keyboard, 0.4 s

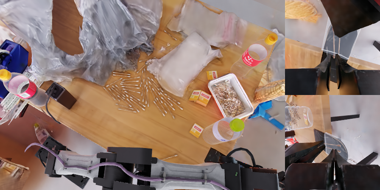R 356 736 -42, -38 56 74, 50 79 -34, 0. L 305 733 -17, 55 83 4, -30 24 -92, 10. Camera 758, 0 95 31, 100 0 0

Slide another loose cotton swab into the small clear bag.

L> a34 r25 w3 q2 l2 x1
